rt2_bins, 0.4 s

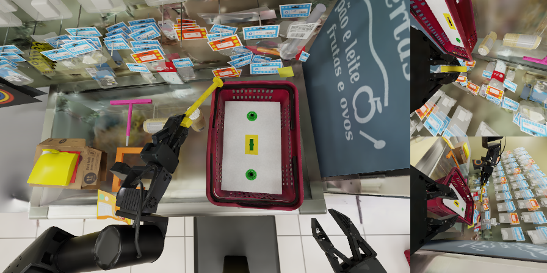R 216 -240 263, 89 45 -13, 44 -89 -6, 47. L 483 131 328, 85 -30 -43, 51 30 81, 18. Camera 296 -6 882, 24 12 -96, -1 -99 -13

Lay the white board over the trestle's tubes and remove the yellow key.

0 128 128 128 128 128 128 137 94 183 90 92 131 176 255
